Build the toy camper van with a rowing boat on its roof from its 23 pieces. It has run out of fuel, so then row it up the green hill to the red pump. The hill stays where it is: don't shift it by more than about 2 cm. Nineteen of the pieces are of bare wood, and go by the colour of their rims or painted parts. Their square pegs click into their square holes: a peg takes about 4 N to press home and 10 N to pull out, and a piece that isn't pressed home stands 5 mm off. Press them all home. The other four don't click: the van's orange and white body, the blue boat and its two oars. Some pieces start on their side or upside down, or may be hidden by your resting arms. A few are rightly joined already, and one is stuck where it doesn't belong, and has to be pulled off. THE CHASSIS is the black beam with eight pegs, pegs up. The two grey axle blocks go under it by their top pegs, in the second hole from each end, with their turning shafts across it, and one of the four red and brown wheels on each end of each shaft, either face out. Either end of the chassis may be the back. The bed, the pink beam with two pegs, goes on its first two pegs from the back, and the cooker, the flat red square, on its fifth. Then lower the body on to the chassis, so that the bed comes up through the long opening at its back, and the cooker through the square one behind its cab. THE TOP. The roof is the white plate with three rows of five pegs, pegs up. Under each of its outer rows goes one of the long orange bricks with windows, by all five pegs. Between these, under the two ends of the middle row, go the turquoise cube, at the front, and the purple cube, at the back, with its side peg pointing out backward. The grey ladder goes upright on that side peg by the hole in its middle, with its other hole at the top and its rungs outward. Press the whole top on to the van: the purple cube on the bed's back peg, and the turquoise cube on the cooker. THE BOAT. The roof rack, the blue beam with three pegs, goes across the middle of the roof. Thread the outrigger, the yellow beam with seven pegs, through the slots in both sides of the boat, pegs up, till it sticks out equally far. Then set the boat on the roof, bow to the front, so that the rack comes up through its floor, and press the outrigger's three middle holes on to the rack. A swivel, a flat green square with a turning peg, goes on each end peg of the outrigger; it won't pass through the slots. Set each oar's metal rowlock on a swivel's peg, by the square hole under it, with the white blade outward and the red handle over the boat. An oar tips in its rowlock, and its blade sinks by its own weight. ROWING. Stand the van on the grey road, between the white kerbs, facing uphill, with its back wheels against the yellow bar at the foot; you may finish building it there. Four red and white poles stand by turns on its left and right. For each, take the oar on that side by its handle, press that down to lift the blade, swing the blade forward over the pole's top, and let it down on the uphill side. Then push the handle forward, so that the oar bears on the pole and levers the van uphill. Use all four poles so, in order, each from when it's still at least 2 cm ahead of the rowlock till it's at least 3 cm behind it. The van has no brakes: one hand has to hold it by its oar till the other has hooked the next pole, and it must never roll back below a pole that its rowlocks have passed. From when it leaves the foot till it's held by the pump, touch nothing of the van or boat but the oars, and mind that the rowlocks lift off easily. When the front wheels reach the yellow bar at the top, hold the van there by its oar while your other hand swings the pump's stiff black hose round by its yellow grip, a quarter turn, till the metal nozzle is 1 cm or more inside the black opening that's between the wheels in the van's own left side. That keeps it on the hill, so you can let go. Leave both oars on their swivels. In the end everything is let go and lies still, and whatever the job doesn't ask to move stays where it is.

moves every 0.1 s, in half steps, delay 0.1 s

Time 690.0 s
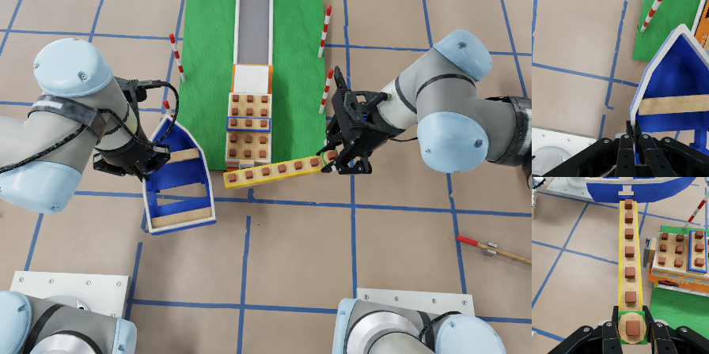C568 R526678329450586489479501598032 L443674320500600500599500516005

R492498498
R492498498
R491498497
R491498497
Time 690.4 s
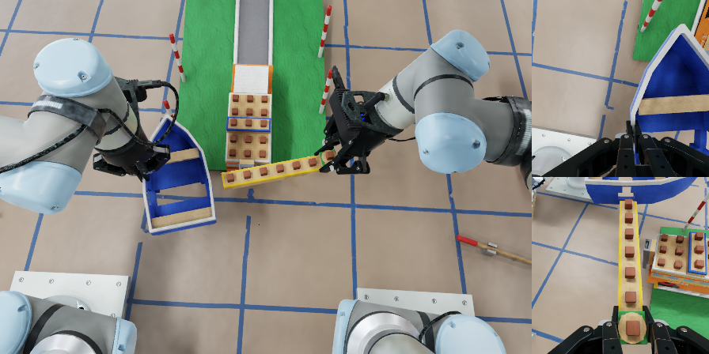C568 R526678329450586489479500598032 L443674320500600500599500516005

R491498497
R492498498
R494498499
R496498498
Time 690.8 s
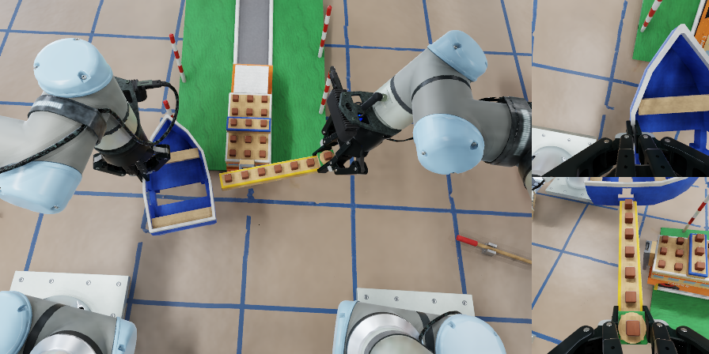C568 R525678329450586489479500598032 L443674320500600500599500516005

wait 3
R496498498
R494498499
R492498498
R492500498
R492500498501498502490
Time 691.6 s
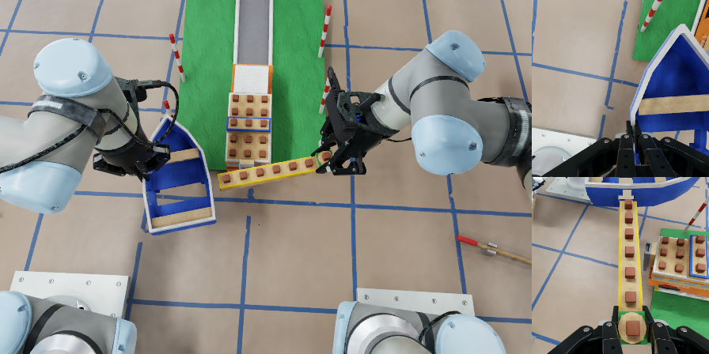C568 R524678329450586489479501598032 L443674320500600500599500516005

R492500498
R492500498
R492500498
R492500498
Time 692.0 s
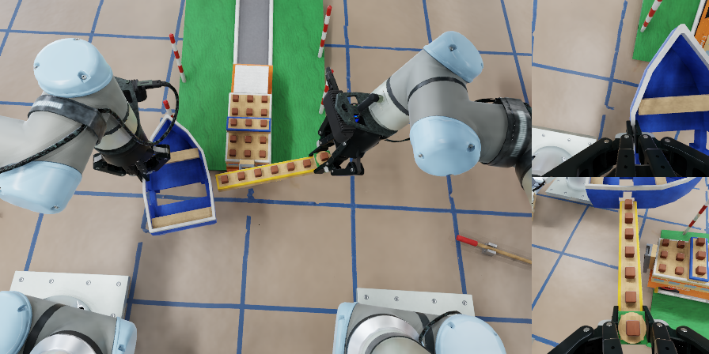C568 R523678328450586489478500598032 L443674320500600500599500516005

R493500497
R493500497
R493500497
R494500499
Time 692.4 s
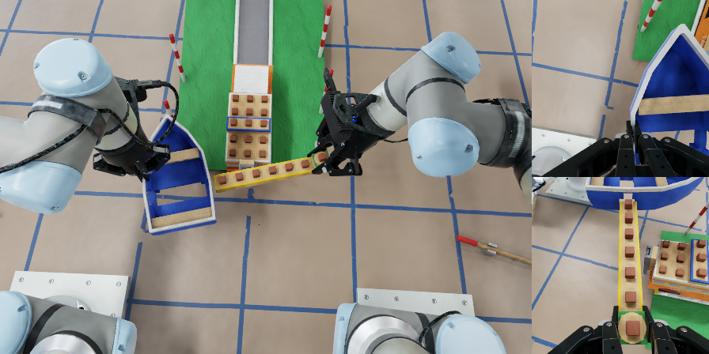C568 R522678328450586489478500597032 L443674320500600500599500516005

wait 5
R499500498
R497500499
R496500498
R494500499
R494500499
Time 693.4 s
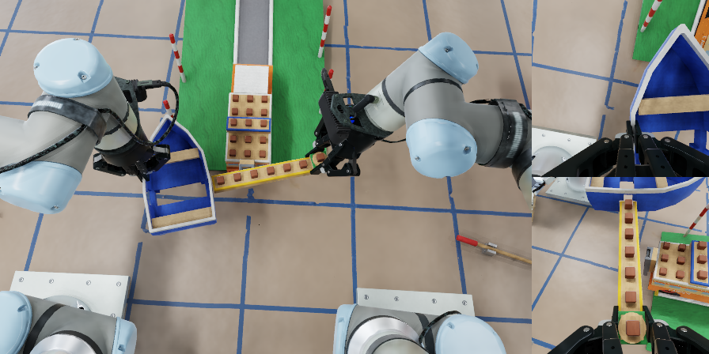C568 R521678328450586489478500597032 L443674320500600500599500516005

R494500499
R494500499
R493500497
R493500497
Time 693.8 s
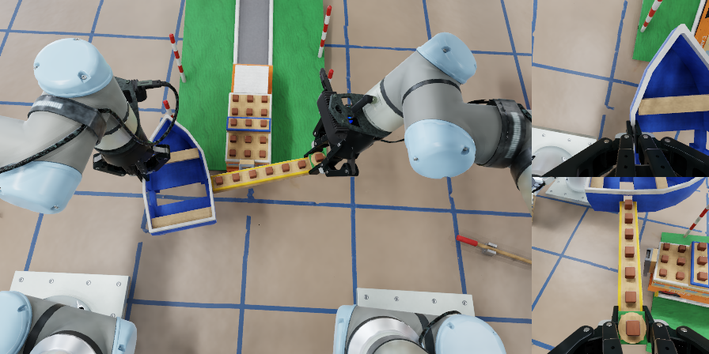C568 R520678328450586489478500597032 L443674320500600500599500516005

R493500497
R493500497
R494500499
R496500498
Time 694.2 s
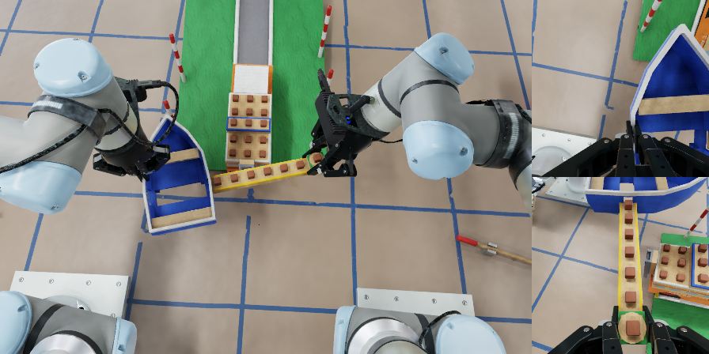C568 R520678328450586489478500597032 L443674320500600500599500516005

hold
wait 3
R489500498
R477498494
R471498493
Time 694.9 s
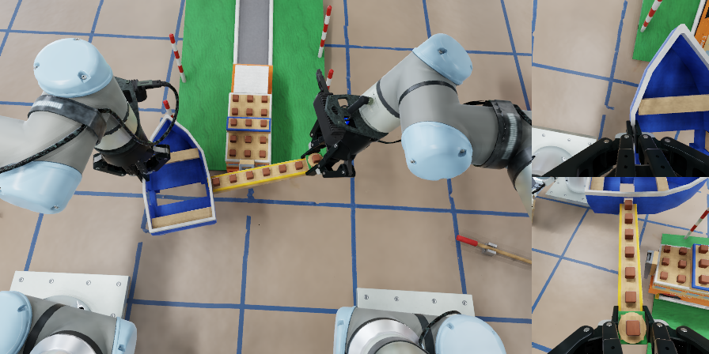C568 R519678327450586489478500597032 L443674320500600500599500516005

R463498492
R460500491
R457500491
R463500492
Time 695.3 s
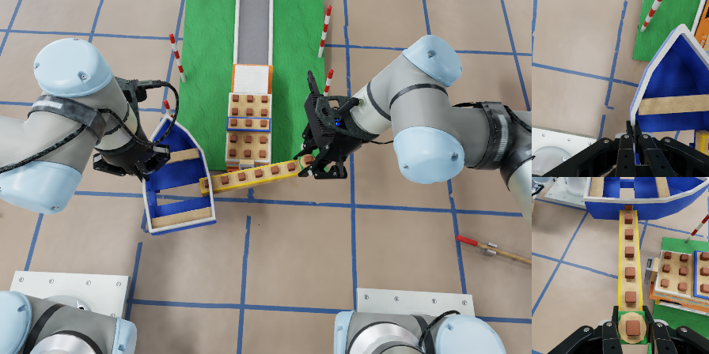C568 R515678326450586489478500597032 L443674320500600500599500516005

R460500491
R460500491
R457500491
R463500492
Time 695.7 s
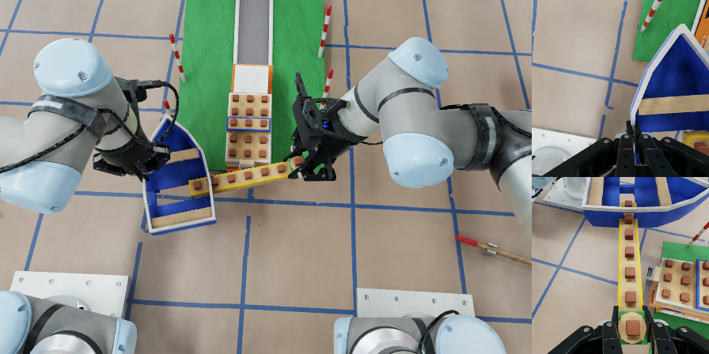C568 R510677325450586489478500597032 L443674320500600500599500516005

R463500492
R463498492
R464498491
R465498492
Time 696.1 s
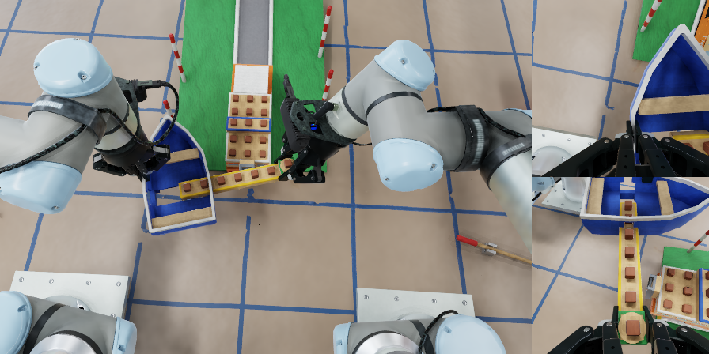C568 R505677324450586489478500597032 L443674320500600500599500516005

R469498494
R472498495
R476498497
R476498497
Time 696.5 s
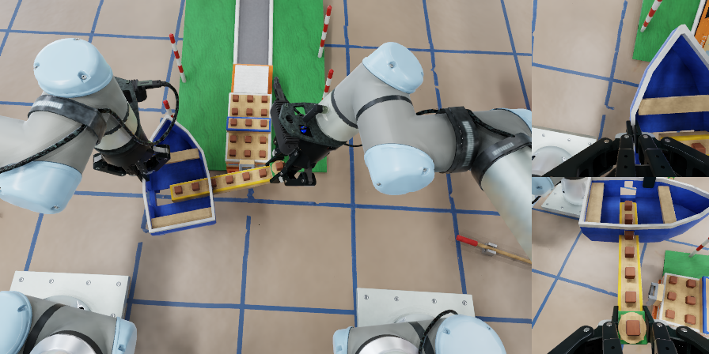C568 R501678323450586488478500597032 L443674320500600500599500516005

R477498499
R479498498
R482498498
R483496500
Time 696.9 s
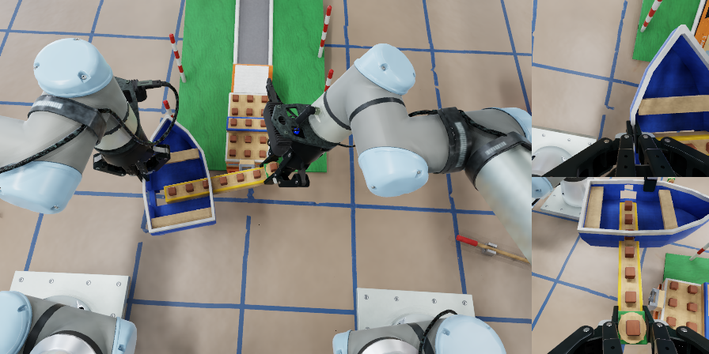C568 R499678322450586488478500597032 L443674320500600500599500516005

R486498500
R488498501
R488498501
R488498501
